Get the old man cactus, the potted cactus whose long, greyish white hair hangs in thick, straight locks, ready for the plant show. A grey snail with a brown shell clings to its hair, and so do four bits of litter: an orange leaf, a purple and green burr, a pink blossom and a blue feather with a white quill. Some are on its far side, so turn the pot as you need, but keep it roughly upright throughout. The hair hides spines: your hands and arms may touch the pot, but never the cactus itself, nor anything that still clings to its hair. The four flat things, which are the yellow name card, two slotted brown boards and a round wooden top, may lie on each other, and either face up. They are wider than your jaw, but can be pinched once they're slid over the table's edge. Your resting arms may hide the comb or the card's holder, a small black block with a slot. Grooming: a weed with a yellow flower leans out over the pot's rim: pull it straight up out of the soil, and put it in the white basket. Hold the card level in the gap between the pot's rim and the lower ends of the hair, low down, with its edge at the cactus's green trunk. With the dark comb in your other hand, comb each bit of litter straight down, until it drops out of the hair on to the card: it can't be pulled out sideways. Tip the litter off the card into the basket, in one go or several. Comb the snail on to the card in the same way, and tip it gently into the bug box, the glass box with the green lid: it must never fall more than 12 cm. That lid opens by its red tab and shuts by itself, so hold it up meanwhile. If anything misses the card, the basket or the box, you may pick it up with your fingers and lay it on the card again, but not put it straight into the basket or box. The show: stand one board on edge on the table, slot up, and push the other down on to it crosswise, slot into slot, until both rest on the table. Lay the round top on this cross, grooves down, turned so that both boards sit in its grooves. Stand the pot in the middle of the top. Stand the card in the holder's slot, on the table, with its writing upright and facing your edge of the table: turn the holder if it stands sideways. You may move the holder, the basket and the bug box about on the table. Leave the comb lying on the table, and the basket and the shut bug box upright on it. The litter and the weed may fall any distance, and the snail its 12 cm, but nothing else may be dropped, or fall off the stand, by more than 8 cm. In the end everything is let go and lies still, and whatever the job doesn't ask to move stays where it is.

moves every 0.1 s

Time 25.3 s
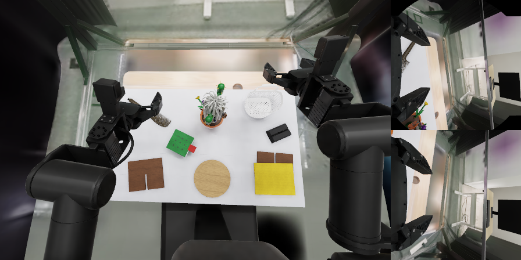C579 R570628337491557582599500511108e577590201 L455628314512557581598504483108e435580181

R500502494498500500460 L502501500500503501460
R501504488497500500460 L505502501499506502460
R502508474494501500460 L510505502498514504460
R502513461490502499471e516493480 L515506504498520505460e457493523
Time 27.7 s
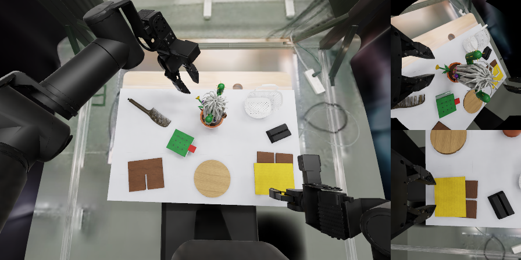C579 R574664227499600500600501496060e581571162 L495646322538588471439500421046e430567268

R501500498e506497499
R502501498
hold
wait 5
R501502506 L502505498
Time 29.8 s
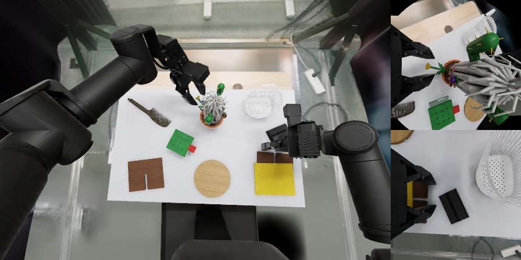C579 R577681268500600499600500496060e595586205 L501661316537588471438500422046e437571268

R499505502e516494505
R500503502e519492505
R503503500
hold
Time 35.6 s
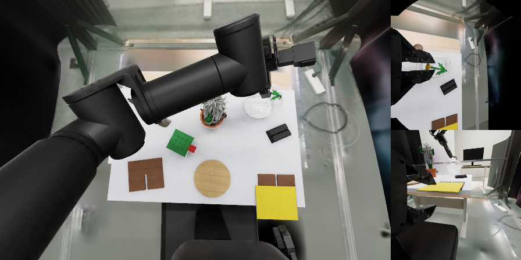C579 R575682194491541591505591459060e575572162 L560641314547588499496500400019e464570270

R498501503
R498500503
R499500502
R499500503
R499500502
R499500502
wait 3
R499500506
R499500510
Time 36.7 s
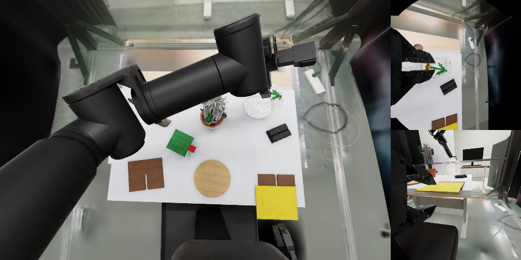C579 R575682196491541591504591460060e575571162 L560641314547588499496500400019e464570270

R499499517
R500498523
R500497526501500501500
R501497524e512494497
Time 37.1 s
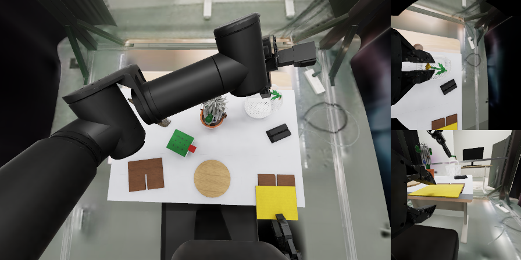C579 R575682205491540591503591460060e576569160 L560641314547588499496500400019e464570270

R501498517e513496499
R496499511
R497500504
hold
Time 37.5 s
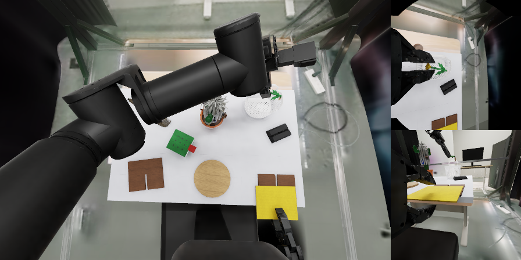C579 R574681209490540591503592460060e579568159 L560641314547588499496500400019e464570270

hold
hold
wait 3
R501500500500500500460 L500500500500500500524
R501500500500500500460 L500500500500500500524
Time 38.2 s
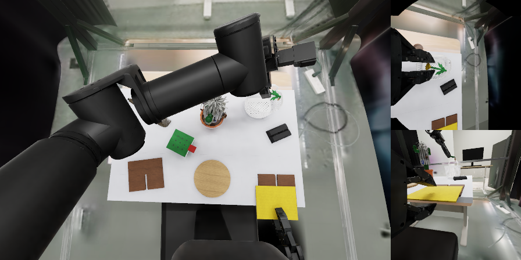C579 R574681209491540591503592460041e579568159 L560641314547588499496500400028e464570270

R500500500500500500460 L500500500500500500520
R500500500500500500467 L500500500500500500507
R500500500499500500479
R500501499499500500480
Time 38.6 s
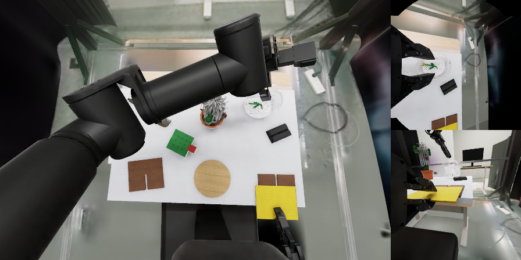C579 R574681209490540591503592460020e579567159 L560641314547588499496500400041e464570270

R500502499499500500480
R500502499499500500480
R500503499
R500503499
R500497500 L497494500
R500491501 L494488501
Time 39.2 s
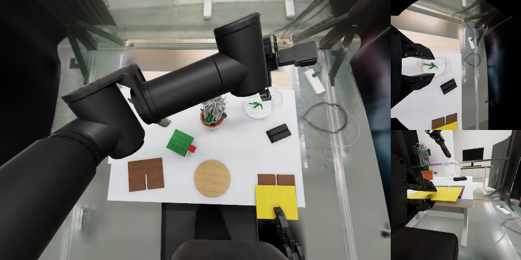C579 R574680210490540591503592460018e580566158 L560640313547588499496500400041e463570271

R500485501 L478489514500502502500
R500483501500500500483 L463492526501504503500
R500481501499500500486 L452502539503505505500
R500482501499500500490e516480490 L449510542502506506500
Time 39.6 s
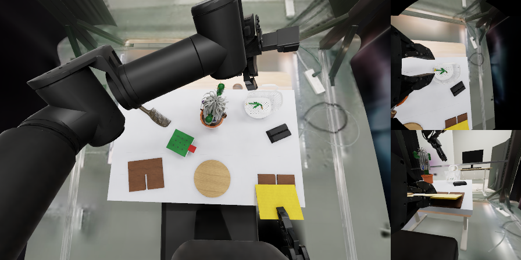C579 R574672212491539592503592461005e582559153 L546638323543590496489501401041e455565276

R500488498499500500493e515487496 L446514544502506507500e482479516
R497496496 L445514544503506507500
R497488502 L441514537503507507500
R500480506 L438515530503507508500
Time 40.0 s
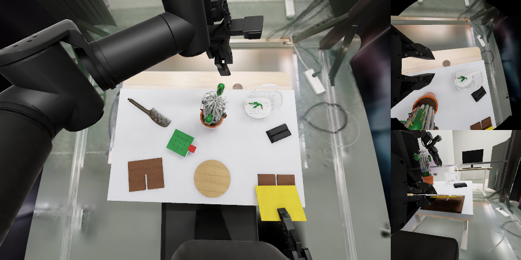C579 R574667212491540591503591460004e587554151 L525644339534594495478503403041e449558280

R498472516502497501496 L434516520502507508500
R494469525503493501496 L434516511502508508500
R485480542506484503496e534499513 L431517505503508508500
R477492553509476506496e540519529 L433516500503508508500
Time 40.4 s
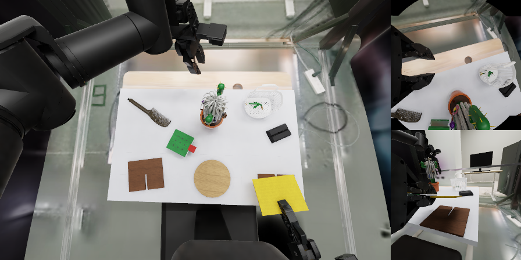C579 R569659224474535590505594465004e596550153 L498650343523597496466504406041e438556280

R474498564511472507496 L434516494502508508500
R475501565511473506496 L436515490502508507500
R476502564511473506496 L438515481502508507500
R476501565512474506496 L440515473502508507500
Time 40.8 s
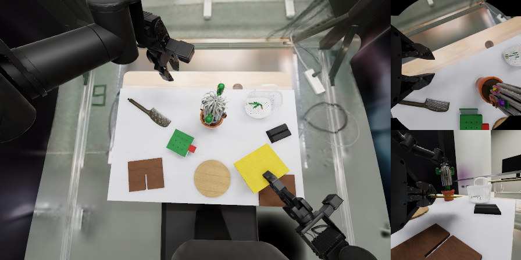C579 R558659247438518576506598481004e608564172 L473656339513599498455504411041e423554274

R478501565512475505496 L446515463501508506500
R477500564511475506496 L448514459501507506500
R482500555509479505496 L451513457501507506500e462498468
R487500549508484503496 L454512458501506505500e466497468
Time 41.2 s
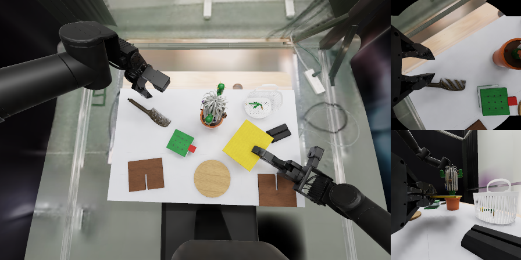C579 R549659268415504553501600496004e610577198 L451661323504600500446502416041e407552264

R490500532505489502496 L463510464500505503500
R493499522503494501496 L469508471500504503500
R497500510501497501496 L479506480500503503500
R498500504 L486504486
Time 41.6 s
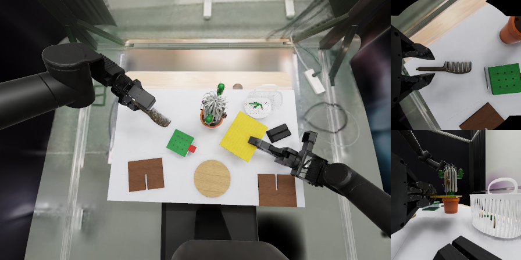C579 R547659275411500546500600499004e607580209 L440664314500600500442500419041e399550257

L494501494
L496501497
hold
hold
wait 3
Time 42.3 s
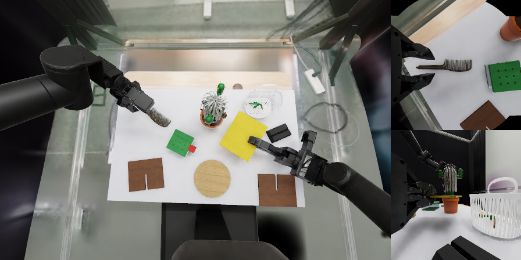C579 R547659275411500546500600499004e607580210 L439664313500600500441500419041e399550256

hold
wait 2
L500506500
L500511499
L500524498500501500500
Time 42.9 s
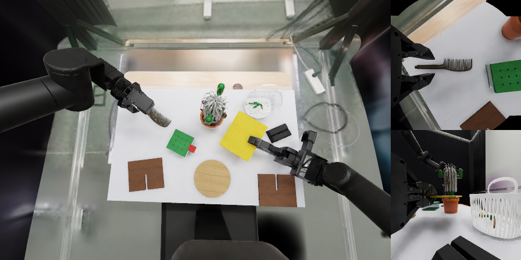C579 R547659275411500546500600499004e607580210 L439667313500600500441500419041e400551256

L501534498
L500532496
L500525497
L500516500
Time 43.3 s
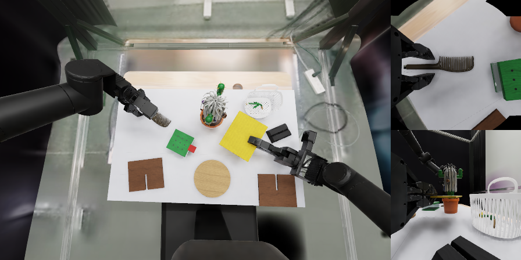C579 R547659275411500546500600499004e607580210 L439679312500600500440500420041e405556258

L500510500
L500505501
L500502500
hold
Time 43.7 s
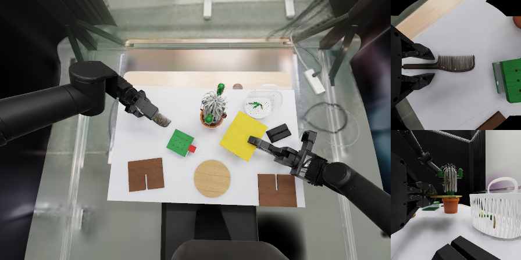C579 R547659275411500546500600499004e607580210 L439680312500600500441500420041e406557258

hold
L501500500500501500460
L501500500500501500460
L501500501500500500470
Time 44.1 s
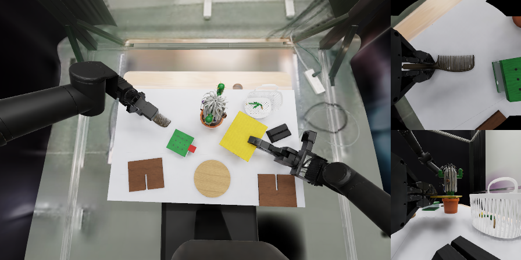C579 R547659275411500546500600499004e607580210 L439681311500600500440500420016e406557258

L501500502500500500485
L501500501500500500485
L501500501501500500485
hold
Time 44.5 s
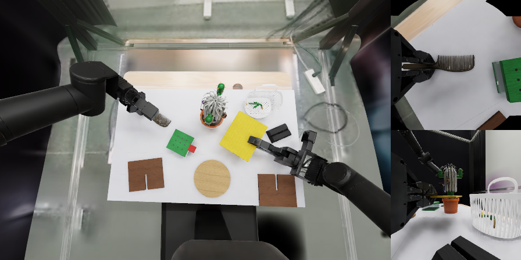C579 R547659275411500546500600499004e607580210 L439681312500600501440500420016e406557258

hold
hold
hold
L499493500
L499486500
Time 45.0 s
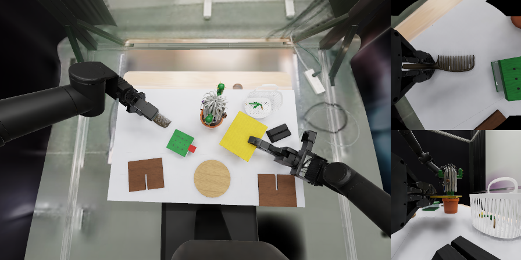C579 R547659275411500546500600499004e607580210 L439679311500600500440500420016e404556257

L504473495500495498490
L510463489500491495490
L523467470500482489490
L532475453500473485490
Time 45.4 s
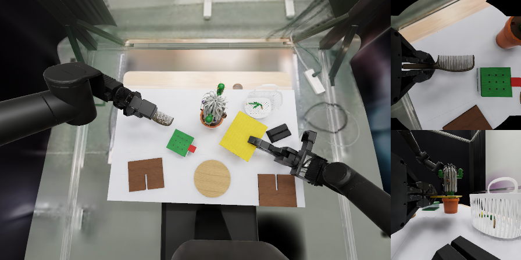C579 R547659275411500546500600499004e607580210 L445667303510599502459506409016e395550249

L536480441499470484490
L536479441499470484490
L539479444497473487490
L541479447496476490490
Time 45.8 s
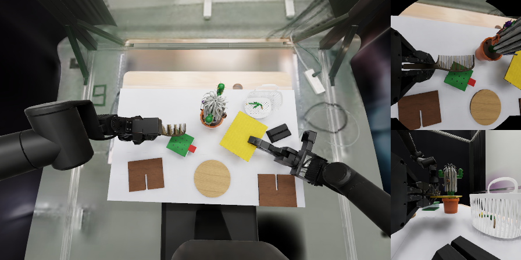C579 R547659275411500546500600499004e607580210 L459659280528596509503508400016e389548236

L548478453496480494490
L550478456494484497490e513530491
L559477463493488499490e529551496
L560478466492489501490
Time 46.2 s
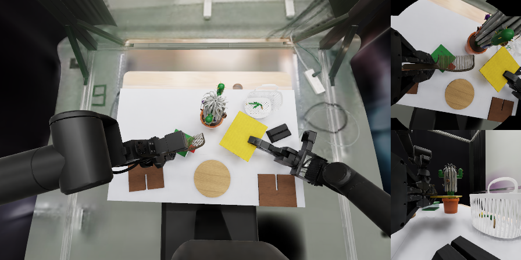C579 R547659275411500546500600499004e607580210 L478651262526596506526499404016e395560234

L565476475493487502490
L566477481494483502490
L570474498496475507490e572538542
L587465506496467508490e577525564
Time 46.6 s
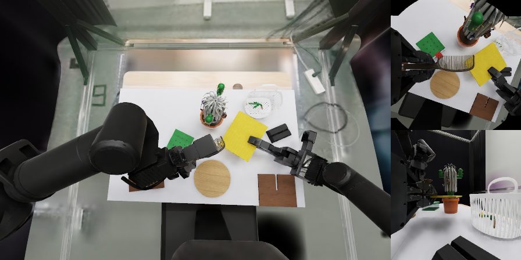C579 R547659275411500546500600499004e607580210 L497647256526596507541495409016e412575239

L592461520497457512490e580499597
L585464532498451518490e590468625
L557476535498454525490e592444627
L534487537500459528490e591432610
